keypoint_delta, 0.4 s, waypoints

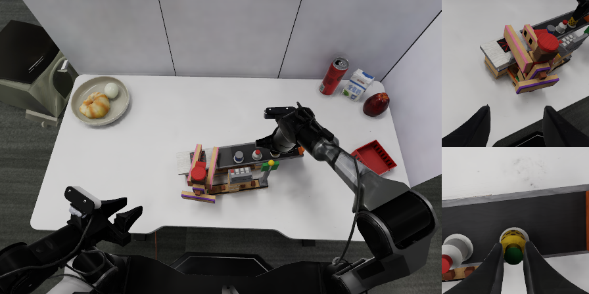R 158 730 332, 0 98 19, 100 -1 6, 14. L -207 598 130, 51 64 58, 85 -25 -46, 40. Camera 859, -1 91 42, 100 1 0

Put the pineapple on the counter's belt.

R500501499487500500515500501 L500500500496501503503499498
